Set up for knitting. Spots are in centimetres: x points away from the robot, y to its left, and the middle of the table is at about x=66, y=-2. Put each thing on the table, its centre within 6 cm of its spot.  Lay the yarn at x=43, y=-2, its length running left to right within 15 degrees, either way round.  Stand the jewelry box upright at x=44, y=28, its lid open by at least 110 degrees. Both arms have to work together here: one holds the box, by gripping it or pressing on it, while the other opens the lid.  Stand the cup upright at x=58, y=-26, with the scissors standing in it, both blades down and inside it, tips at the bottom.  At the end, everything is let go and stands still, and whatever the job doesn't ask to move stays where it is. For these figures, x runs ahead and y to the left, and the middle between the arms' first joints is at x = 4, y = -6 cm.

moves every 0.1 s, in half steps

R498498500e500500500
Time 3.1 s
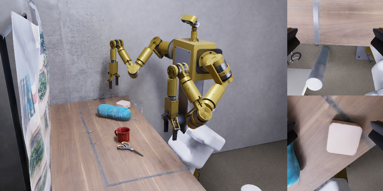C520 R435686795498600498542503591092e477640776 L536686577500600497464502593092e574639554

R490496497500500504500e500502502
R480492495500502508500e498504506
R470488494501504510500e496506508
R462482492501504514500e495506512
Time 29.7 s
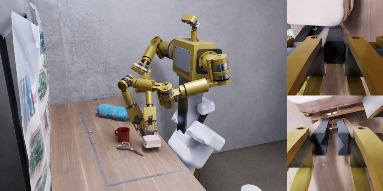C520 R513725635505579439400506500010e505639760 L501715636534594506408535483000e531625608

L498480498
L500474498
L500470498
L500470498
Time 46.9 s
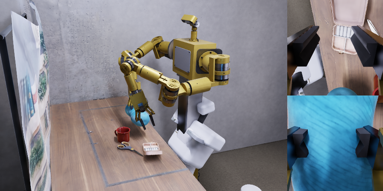C520 R486701681507598479406499466041e482623766 L508681602534594505408534482045e537611580

R502648504e519572517
R509626514e517560517
R511560511e509530510
R504514506
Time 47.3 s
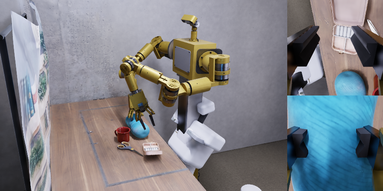C520 R486720683507598481406500467041e485632768 L508681602534594505408534482045e537611580

hold
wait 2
R500500500500500500540
R500500500500500500540
R500502500500500500540
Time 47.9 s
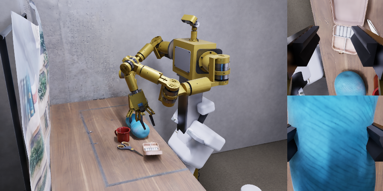C520 R487721683507598481406500467072e485633768 L508681602534594505408534482045e537611580

R500500500500500500526
R500500500500500500511
hold
hold
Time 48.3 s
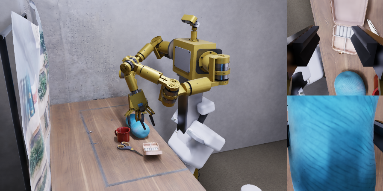C520 R487721683507598481406500467089e485632768 L508681602534594505408534482045e537611580

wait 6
R498464498e492486498
R500398498e482458493
R498384496e480452493
R494438494e488474499
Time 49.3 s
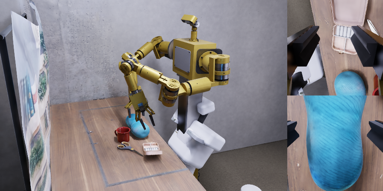C520 R487704682507598480406500466089e483626767 L508681602534594505408534482045e537611580

R494486496
hold
hold
hold
R497494490496504500460
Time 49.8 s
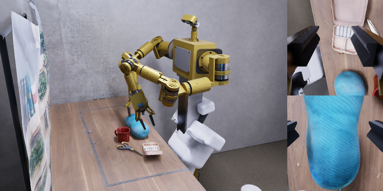C520 R487703682507598480406500467084e483625767 L508681602534594505408534482045e537611580

R493488478492510502460
R493486476492510502466
R493486478494510502486
R491486478494512502500
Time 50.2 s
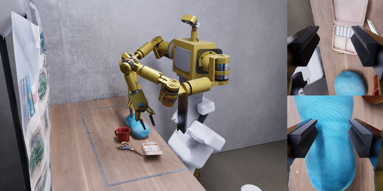C520 R485701678503597475403497475044e482626767 L508681602534594505408534482045e537611580

R495490482494506502500
R497492482494506502500
R493490478492512502500
R493488476492512502500
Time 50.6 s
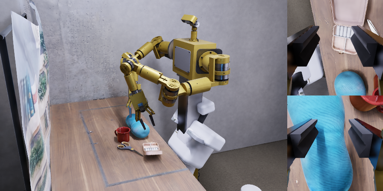C520 R483698673499595469402494483044e483626767 L508681602534594505408534482045e537611580

R493490476494510502500
R493490474492510502500
R497494484494506502500
R497496486496506502500
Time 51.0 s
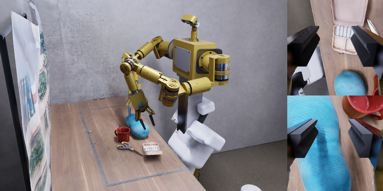C520 R481696669496594465401491489044e483626766 L508681602534594505408534482045e537611580

R493496476494512502500e500492498
R494496472492512502500e500494498
R491494474492510504500
R493494478492510502500
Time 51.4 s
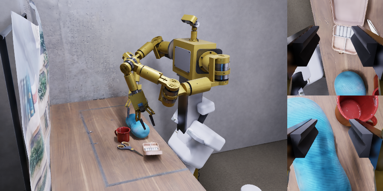C520 R480695663490591460401489499044e484626766 L508681602534594505408534482045e537611580

R495498478492510502500
R495504474492512502500
R495504474492512502500
R495504474492512502500
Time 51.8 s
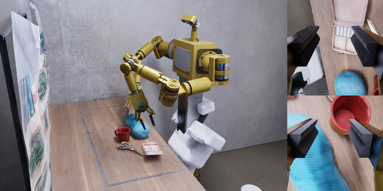C520 R478695657484588455401487509044e486627765 L508681602534594505408534482045e537611580

R495504478494510502500
R497506478494508502500
R495508476494510502500
R497510480494510502500
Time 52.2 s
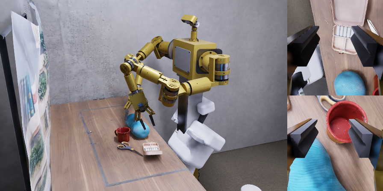C520 R476696652479585452403485517044e489628763 L508681602534594505408534482045e537611580

R499508480494508502500
R499510482494508502500e506496496
R499508484494508500500e504496496
R496504492
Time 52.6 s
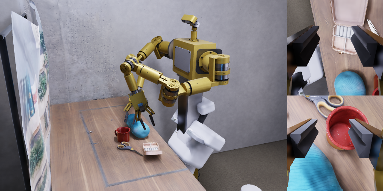C520 R475698649475583450404485523044e490629763 L508681602534594505408534482045e537611580

R498504492498504502500
R495506488498506502500
R499506488498504500500
R501506490496504500500
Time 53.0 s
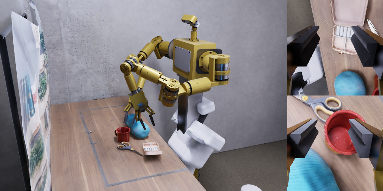C520 R474698647472582449405485527044e492628761 L508681602534594505408534482045e537611580

R500506492
R500506494498504500500
R500504494
R502504492498502500500
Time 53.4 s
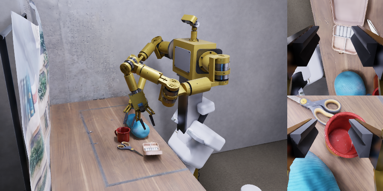C520 R474699645471581449406485530044e493629761 L508681602534594505408534482045e537611580

R500502494
R500502496498502502500
R498504496
R502504496500502500500
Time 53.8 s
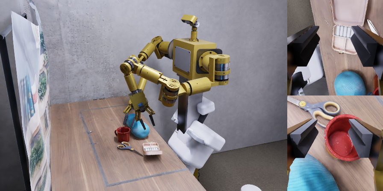C520 R473700644469580448406484531044e494629760 L508681602534594505408534482045e537611580

R500502496
R500502494498502500500
R500502496
R502504496498502500500
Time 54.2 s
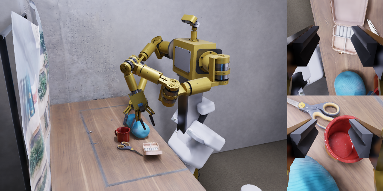C520 R473700643468579448407485533044e495629760 L508681602534594505408534482045e537611580

R500502496
R500502496e500490496
R500502496498502500500
R498500496
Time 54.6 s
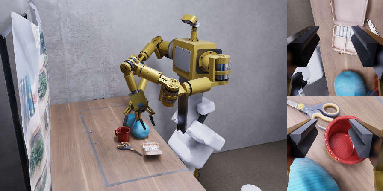C520 R473701642468579447407485535044e495629759 L508681602534594505408534482045e537611580

R500504496500502500500
hold
hold
hold
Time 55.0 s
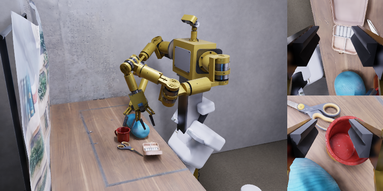C520 R473702642467579448408485535044e497629759 L508681602534594505408534482045e537611580

hold
R498528498e508508500
R496582494e526522497
R502596498e530524496
R506556506e516514499
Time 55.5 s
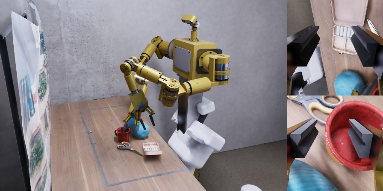C520 R472715641467579448408485536044e500632758 L508681602534594505408534482045e537611580

R506516504
hold
hold
hold
R500498500500500500460
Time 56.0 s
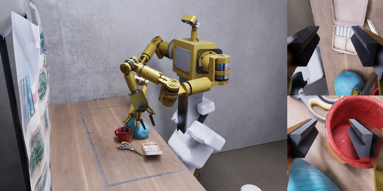C520 R472716642467579448408485536037e501632758 L508681602534594505408534482045e537611580

R500498500500500500460
R500502500500500500468
R500500500500500500488
R500500500500500500489
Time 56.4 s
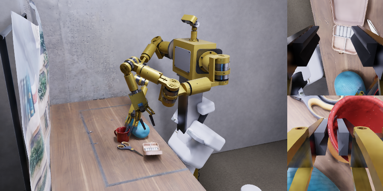C520 R472716641467579448408485536011e500632758 L508681602534594505408534482045e537611580

R500500500500500500489
R500500500500500500489
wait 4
R500486500e496498502
R500462500e488492503
R498458500e486490503
R496476498e492494500
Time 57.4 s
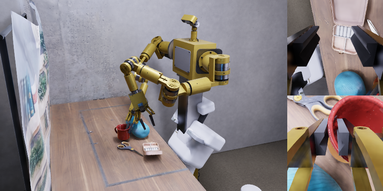C520 R473710641467579448408485535011e499631759 L508681602534594505408534482045e537611580

R498494498
hold
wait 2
R496502506500502500490e500504502
R487506521502512500490e502512504
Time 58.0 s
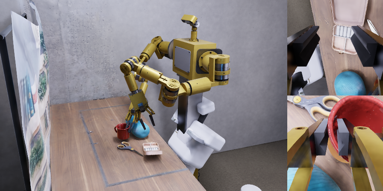C520 R471710642466579449409485538011e499631759 L508681602534594505408534482045e537611580

R470508540502522498490e506522508
R457512560504532496490e505534514
R438512581502544496490e509538516
R424512606502554498490e509546520
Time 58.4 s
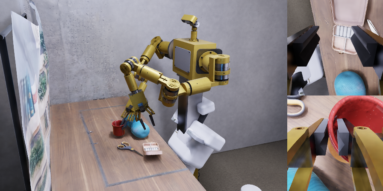C520 R459711658454580462423485562011e500638761 L508681602534594505408534482045e537611580

R413508627502560498490e513546521
R412506645500566498490e513546523
R414506659498570502490e513544523
R428504658498566502490e513538521
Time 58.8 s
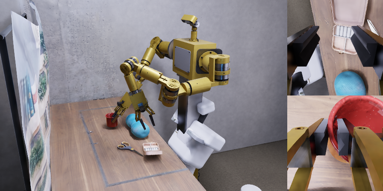C520 R440711690440580489463485592011e503647766 L508681602534594505408534482045e537611580

R446504647500558502490e513532517
R464504616500546502490e511522513
R484504569500526502490e506514508
R495502524500510500490e502506504
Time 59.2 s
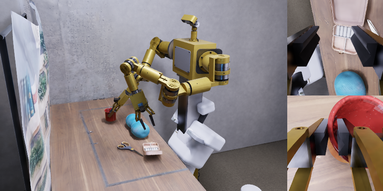C520 R433711710439579506491485598011e505651768 L508681602534594505408534482045e537611580

R500502506
hold
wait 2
R500508500e502502502
R500524498e504506504
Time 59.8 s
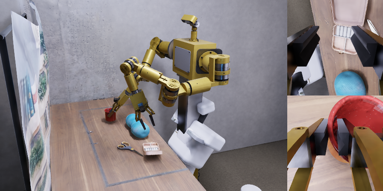C520 R433712711438579506492486599011e505652769 L508681602534594505408534482045e537611580

R500528500e504508504
R502516502e502506504
R502504502
hold
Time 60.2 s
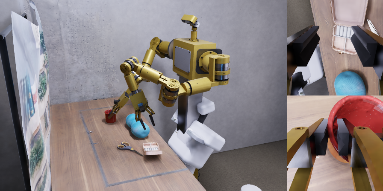C520 R433715711439579506492486599011e505652769 L508681602534594505408534482045e537611580

hold
hold
R500500500500500500535
R500500500500500500535
R500500500500500500528
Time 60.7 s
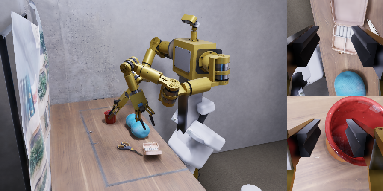C520 R433715711439579506492486599040e505652769 L508681602534594505408534482045e537611580

R500500500500500500509
hold
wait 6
R500474494e498490492
R499428486e493472478
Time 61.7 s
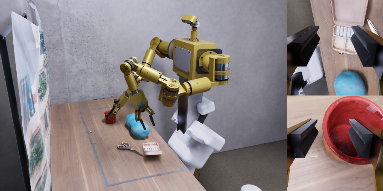C520 R433712711439579508492484598044e505651768 L508681602534594505408534482045e537611580

R501418482e491468476
R499454486e495482488
R498488494
hold
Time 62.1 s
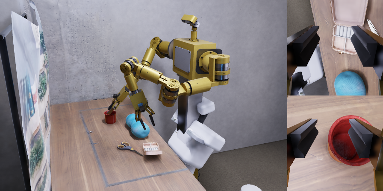C520 R433703709438579507492485599044e504647766 L508681602534594505408534482045e537611580

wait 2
R493498516500506498500e496502504
R475488563496522494500e483504511
R458478620491542488500e465508522
R451472667489560485500e452508531
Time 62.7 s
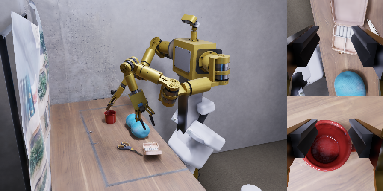C520 R428700727447583516514489598044e499648769 L508681602534594505408534482045e537611580

R460466690485570481500e442506537
R477462696479576481500e438506543
R492460683477574485500e439506549
R506464652477564489500e444502547
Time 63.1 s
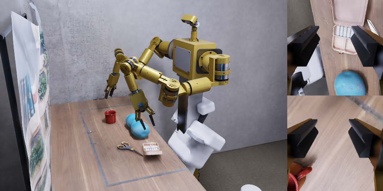C520 R426692766471593525561498579044e488649777 L508681602534594505408534482045e537611580

R512470612482552493500e458500538
R507482564490530497500e473498523
R501494524496512498500e489500511
R498498506
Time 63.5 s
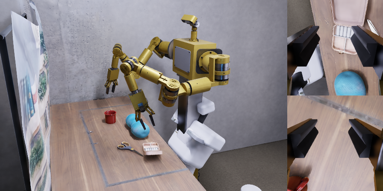C520 R428690777479595523575501566044e483649781 L508681602534594505408534482045e537611580

hold
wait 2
L498500500e500500500
L498502500500504500500e500500500
L494506500502510502500e500502500
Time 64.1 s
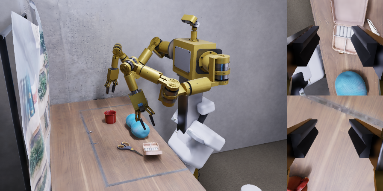C520 R428689778479595523575501566044e482649781 L508681602534594505407534484045e537611580

L492508500504514504500e502504498
L490512505506518504500e502504498
L488514505506522506500e500504500
L486516503506526506500e500506500
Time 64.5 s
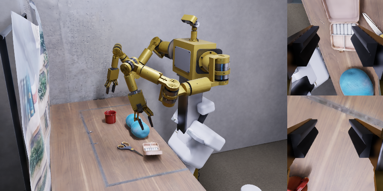C520 R428689778479595523575501566044e482649781 L505683603531595505405531500045e537611580

L486520503508532506500e500504502
L484520505508534506500e500506502
L482522505508536508500e500506502
L480524507508540508500e500506500
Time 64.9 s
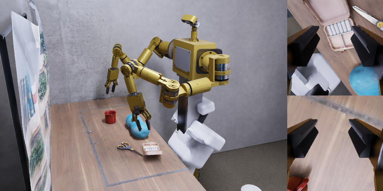C520 R428689778479595523575501566044e482649781 L501687604526596504407524528045e537613581

L480526505508542508500e500506502
L480526505508544508500e500508502
L480528507508546508500e500508502
L478528507508548508500e500506502
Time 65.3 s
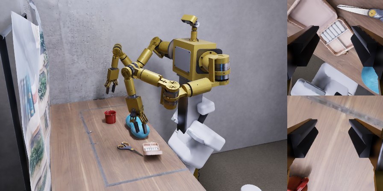C520 R428689778479595523575501566044e482649781 L496693606521598502422516560045e537614581

L480528507508550508500e500506504
L480528507508550508500e500508504
L480528509506552506500e500508504
L481528511506552506500e498506506
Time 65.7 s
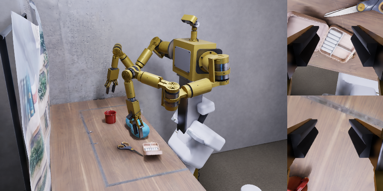C520 R428689778479595523575501566044e482649781 L492698607516599501451507587045e537616581

L479528511506552508500e500508502
L480528509506552508500e502510502
L483528511504552506500e502508502
L483528511504552506500e500508504
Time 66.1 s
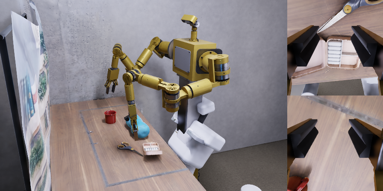C520 R428689778479595523575501566044e482649781 L487704610510599500489501599045e537617582

L483526511504550506500e502508502
L487526511502548506500e502508502
L487524511502546506500e502508500
L489522511502544504500e500506502
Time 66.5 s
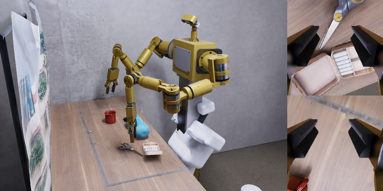C520 R428689778479595523575501566044e482649781 L484709613505600500526499597045e538619582

L489520511502542504500e500506502
L489520511502538504500e502506502
L492518508500536504500e502506500
L492516508500532504500e502506500
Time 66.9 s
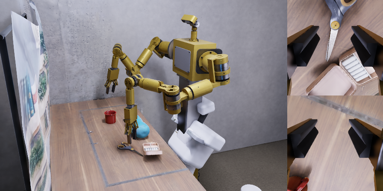C520 R428689778479595523575501566044e482649781 L481713615502600500553499585045e538620582

L492514508500528504500e500504502
L496512506500522502500e500504502
L496510504500518500500e500502502
L496508504500514502500e500502502
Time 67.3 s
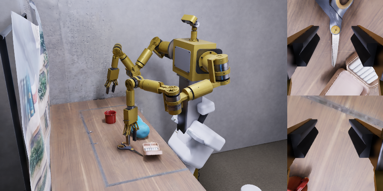C520 R428689778479595523575501566044e482649781 L480715616500600500565500576045e538621583

L498504502500508502500e502502498
Le500500500
hold
hold
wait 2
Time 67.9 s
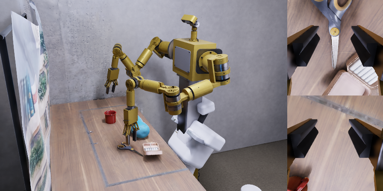C520 R428689778479595523575501566044e482649781 L480715616500600500567500574045e538622583

L500526498500498500500e502512506
L500574496e507534510
L506586494500496498500e509540512
L512546495e504522508
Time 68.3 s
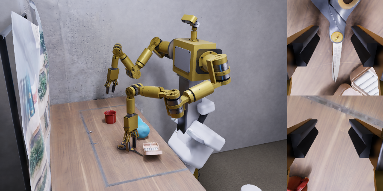C520 R428689778479595523575501566044e482649781 L481728615500600500565500576045e539626584

L506512500
hold
hold
hold
L500500502500502500460
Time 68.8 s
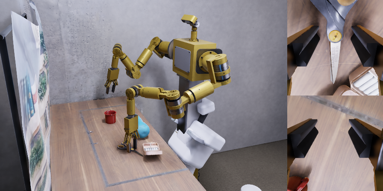C520 R428689778479595523575501566044e482649781 L481729615501600500565500576039e540627584

L500500500500502500460
L500500500500500500468
L500500500500500500476
L500500500500500500476
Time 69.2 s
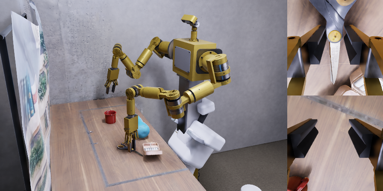C520 R428689778479595523575501566044e482649781 L481729615500600500566500575025e539627584

L500500500500500500476
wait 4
L498488494e500494496
L493464486e497482490
L491458486e497478490
L492476492e500488494
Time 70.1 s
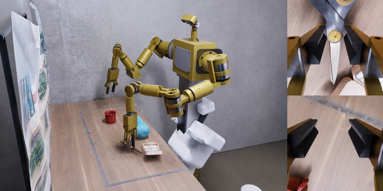C520 R428689778479595523575501566044e482649781 L480723614501600500566500575025e539624583

L496494498
hold
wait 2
L485496519504502504490e498502504
L446486571513508515490e491508523
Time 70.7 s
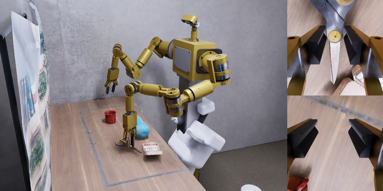C520 R428689778479595523575501566044e482649781 L476722617497600502567500574025e538625585

L399470638525514527490e485516547
L371448701536520536490e478522573
L361424748544520542490e479530593
L370404769548520543490e484534607
